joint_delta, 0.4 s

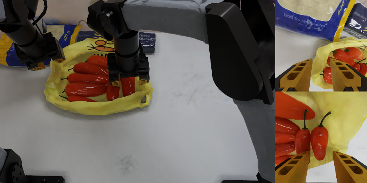R joints 48 128 105 -67 0 43, 288 39 50, 0 -1 -100, 10 -100 1, 50. L joints -1 94 61 -44 3 -23, 334 265 75, 24 -5 -97, 36 -92 14, 39. Camera -81 5 570, 54 2 -84, 2 -100 -1

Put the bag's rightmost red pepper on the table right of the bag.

R498504448556500498499 L502509478525504506499
